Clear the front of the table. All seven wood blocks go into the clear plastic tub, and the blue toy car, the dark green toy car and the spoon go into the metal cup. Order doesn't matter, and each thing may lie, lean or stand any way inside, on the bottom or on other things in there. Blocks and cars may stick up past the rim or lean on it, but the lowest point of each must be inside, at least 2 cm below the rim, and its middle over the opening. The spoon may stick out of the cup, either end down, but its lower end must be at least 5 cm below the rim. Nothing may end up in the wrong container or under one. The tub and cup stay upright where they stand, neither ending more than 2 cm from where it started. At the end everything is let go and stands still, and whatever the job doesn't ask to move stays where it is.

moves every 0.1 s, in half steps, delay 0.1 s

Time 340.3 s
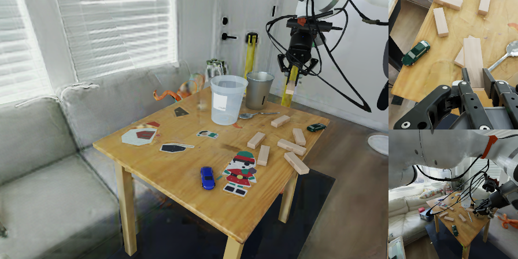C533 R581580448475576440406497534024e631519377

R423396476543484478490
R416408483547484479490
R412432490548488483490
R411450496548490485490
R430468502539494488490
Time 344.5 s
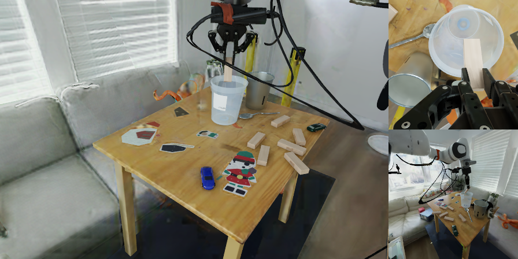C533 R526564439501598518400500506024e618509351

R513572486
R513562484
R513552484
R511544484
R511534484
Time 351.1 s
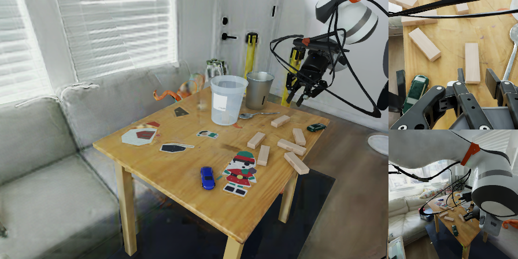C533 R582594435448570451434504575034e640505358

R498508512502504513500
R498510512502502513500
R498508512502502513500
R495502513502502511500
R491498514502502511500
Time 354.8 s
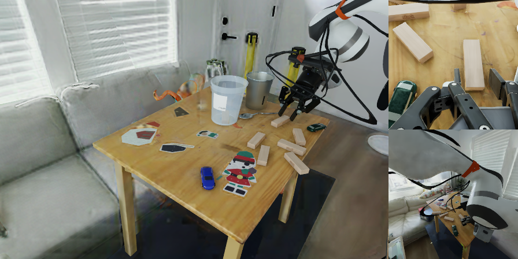C533 R577606433443566451436502577043e638506360

R496508497
R497506495
R499502494
R501498494
R501494494
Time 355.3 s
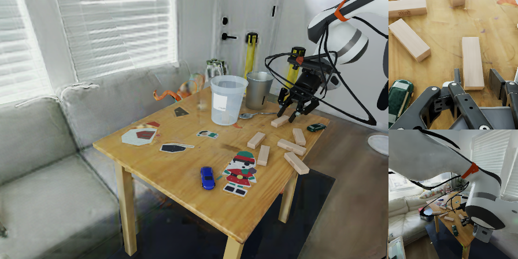C533 R577608433443567453436501577043e638506360

R501492496
R501494496
hold
hold
hold
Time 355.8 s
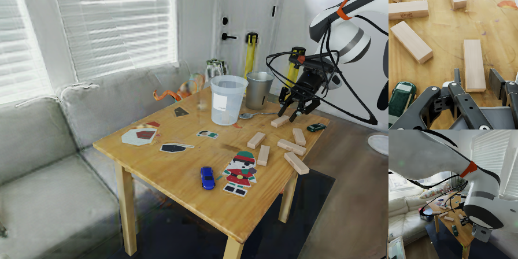C533 R577607432443567453437500577043e639506359

hold
hold
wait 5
R499502504498500500460
R499502504498500500460
R499502504498500500461
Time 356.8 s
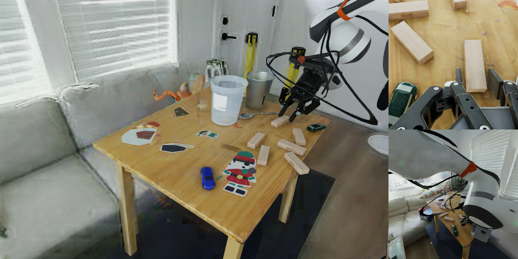C533 R577607432443567453437500577035e639506359

R499502504498500500470
R499502504498500500477
R500502502498500500477
R499502504498500500477
R499502504
R500502502
R502502502
hold
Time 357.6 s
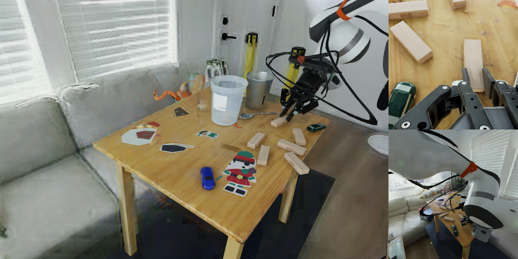C533 R577607432443567453437500577024e639506359

R500480500
R500458500
R492424498503490496490
R484394497506478493490
R476372495513466486490
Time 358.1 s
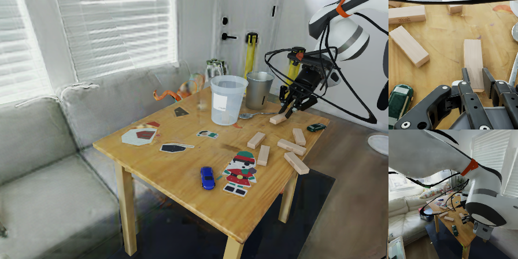C533 R575603433443567452436500577024e638506359

R471362494520458480490
R467364493525456477490
R469368494530456473490
R470382498532458474490
R469390500536460473490
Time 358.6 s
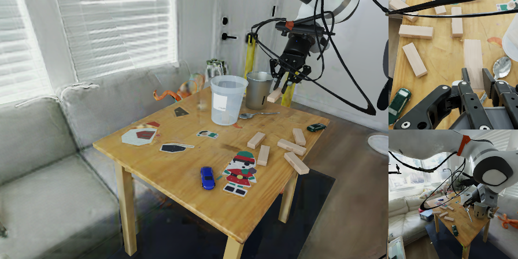C533 R567580434462578450419498559024e636506358

R464404505538462475490
R458414508540464475490
R449430512542466476490
R444442515544468476490
R440452516545470479490
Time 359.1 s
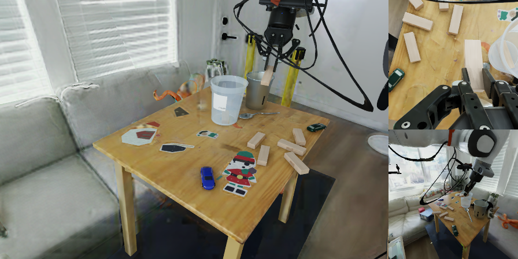C533 R557565434483592465408498538024e631506356

R437460520547470481490
R434466525550472484490
R431472527552474486490
R434476525553474490490
R440480525551476492490
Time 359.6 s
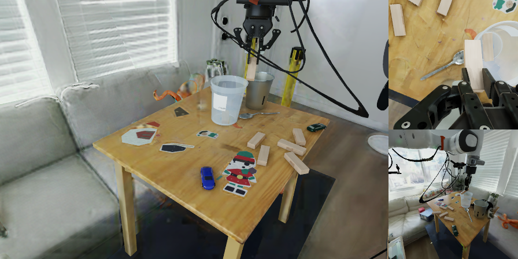C533 R543560435498599490402500520024e624508354

R458482518540482494490
R471486514531486496490
R479488514527488497490
R483488513523490499490
R488488510519492498490
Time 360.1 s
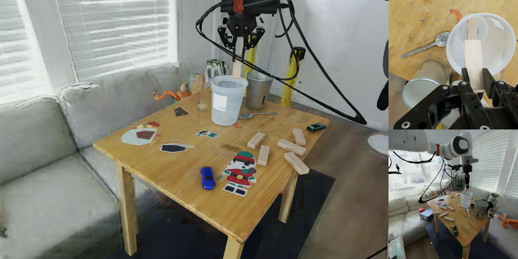C533 R533559438501600510401500510024e621508351

R491488506515494499490
R491488506512496500490
R491488506510496500490
R488488508508496500490
R486486507508496500490
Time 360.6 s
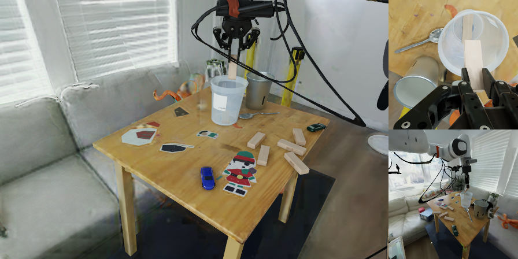C533 R530560438501599513400500508024e620508351

R488484510508498500490
R492482509508498500490
R498480508508498500490
R501480506508498500490
R503478507508498500490
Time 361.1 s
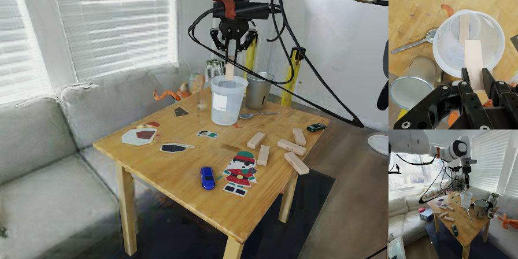C533 R528561438501599514400500508024e619509352

R503480507508498500490
R501482504506498499490
R502488500
R502492498
R505496497
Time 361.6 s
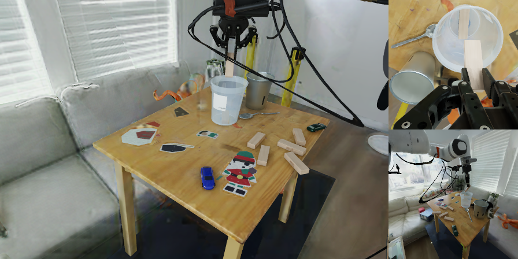C533 R527558439501599517400500507024e618509351

R505498497
R505500497
R505502497
R505502497
R505504497
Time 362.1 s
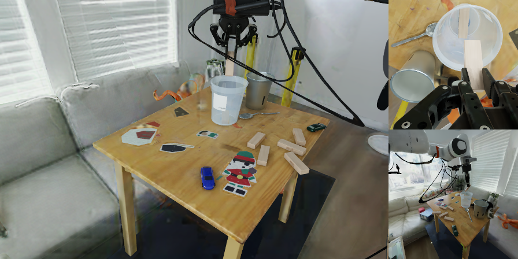C533 R528557439501599517400500507024e619509351

R505504497
R502504498
hold
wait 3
R498518500
R498538498
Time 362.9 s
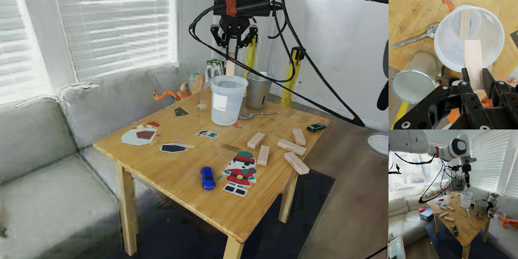C533 R528558439501599517400500507024e619509351

R499566494
R500586492
R502578490
R502574488
R504564489
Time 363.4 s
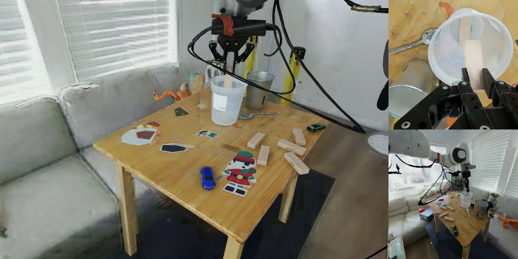C533 R527571439501599516400500507024e620508350

R504556489
R504548491
R504540493
R503530495
R503524496
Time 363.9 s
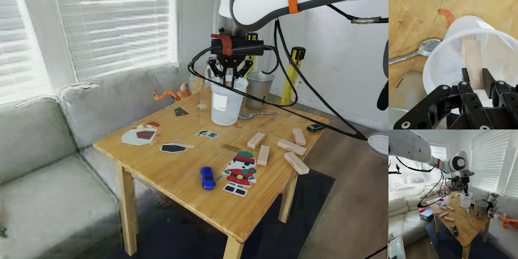C533 R527582437501599516400500507024e620508350

R502518498
R500514498
R500514498
R500514498
R500512500
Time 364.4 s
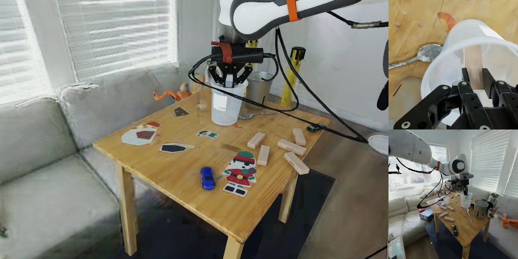C533 R527586436501599516400500507024e620508350

R500506500
hold
hold
R500496502
R500496502
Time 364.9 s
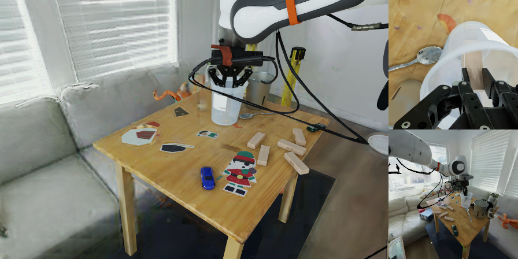C533 R528587436501599516400500507024e620508350

hold
hold
hold
hold
R500492502500500500514
R500486502500500500510
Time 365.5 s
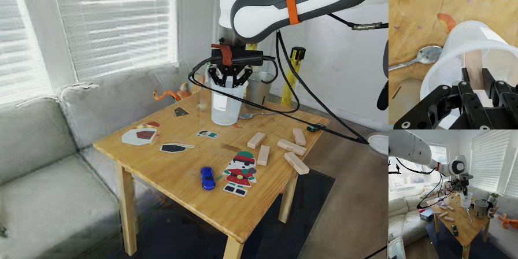C533 R528587436501599517400500507024e621508349

R500458502500500500510
R500434502
R505422497490504500500
R512420490478506498500
R521434478463510501500
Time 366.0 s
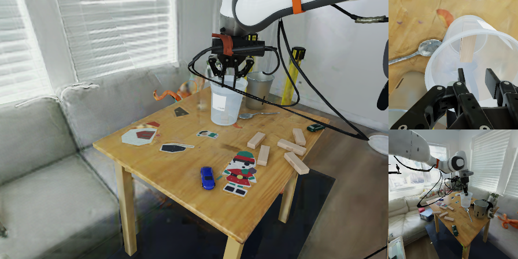C533 R528579436500599517400499508033e622507349

R524450470452514505500
R529468467445514507500
R530482463443512509500
R531494459443512509500
R533498456445512511500
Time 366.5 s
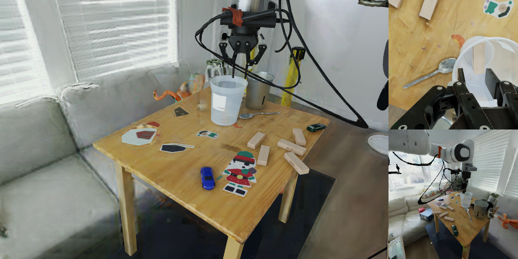C533 R535570430498600491402500520033e623507352

R537500450444514513500
R540498445446516516500
R545506440447518518500
R550514433449520520500
R553530429451522523500
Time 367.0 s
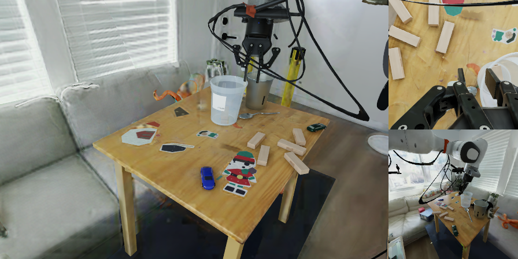C533 R543571422488592462406501533033e627507354

R554542427450524525500
R541532441463516519500
R530544453469518520500
R516552462475520521500
R508554469477520522500
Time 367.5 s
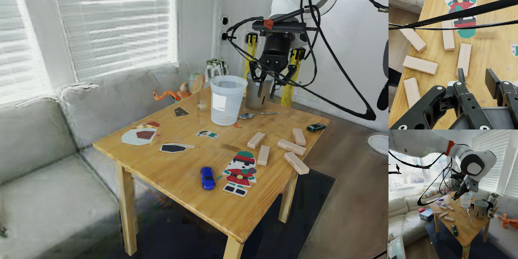C533 R552580413475579444411504545033e633504352

R506554479481520521500
R501546486486518520500
R498536491490516518500
R495524495492514517500
R492516498495512515500
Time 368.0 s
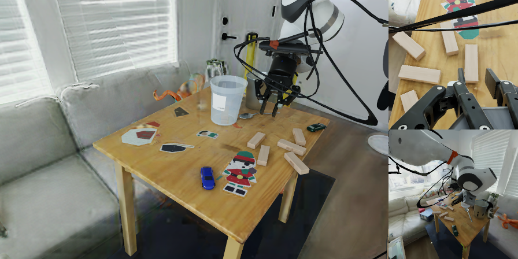C533 R554592409464571439416504554033e635504352

R492508500497510514500
R491506502498508512500
R491504504500506512500
R491506506500504512500
R491504506500504512500
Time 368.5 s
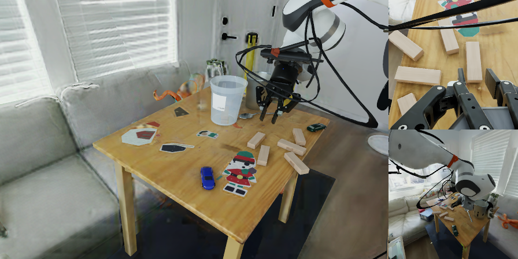C533 R554596408461569439418504557033e635504352

R490500508500504512500
R490496508500504512500
R490492510500504510500
R490490510500504510500
R488490510500504510500
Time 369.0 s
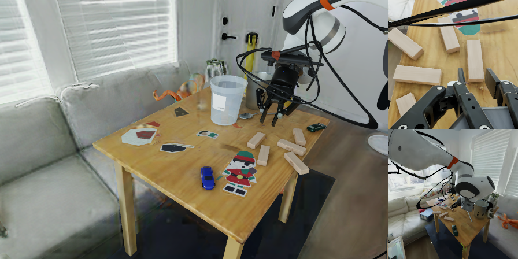C533 R555598408460569439419504558033e635504352

R488490510500504510500
R492492509500502508500
R497496505501500506500
R497498504
hold
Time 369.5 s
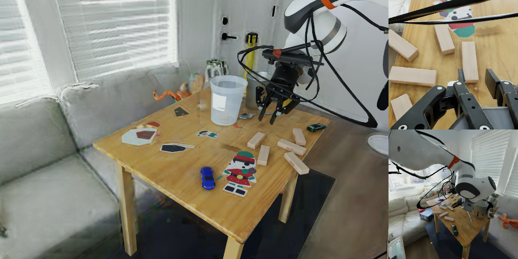C533 R553596409456567440419500559033e636504352

hold
hold
hold
R492512490500500500509
R486524481500500500509
R480534476500500500506
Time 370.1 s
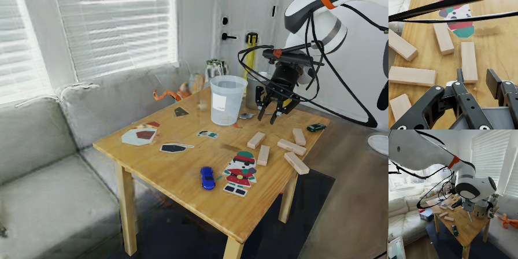C533 R553597409456567440419500559039e636504352

R481538474
R482536478
R485530483
R488522489
R489522494
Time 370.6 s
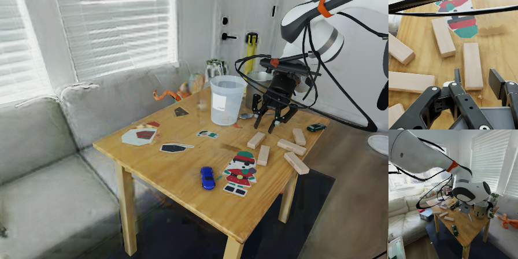C533 R551602405456567440419500559043e635504352

R489522496
R489524496
R489520496
R490520498
R490518498
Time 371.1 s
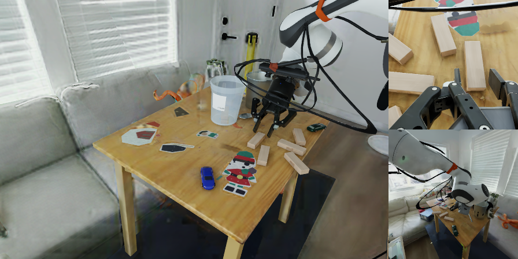C533 R550605404455567440420500559043e634504352

R492514498
R492510498
R492508500
R490506500
R490506500
R492506500
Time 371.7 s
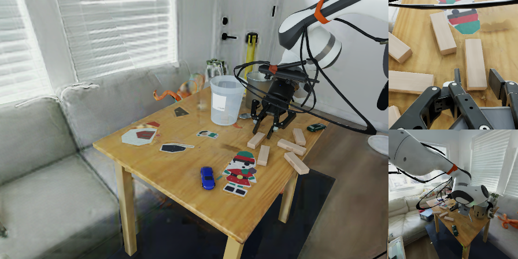C533 R550606404456567440420500559043e634504352

R494504501
R495502503
R497500504
R499498504
R499498504
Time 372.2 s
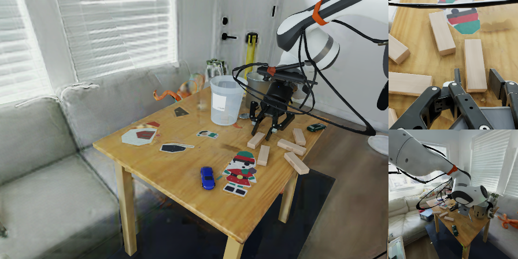C533 R549607404456567440419500559043e633504353

hold
hold
hold
hold
hold
R502498498498498500460
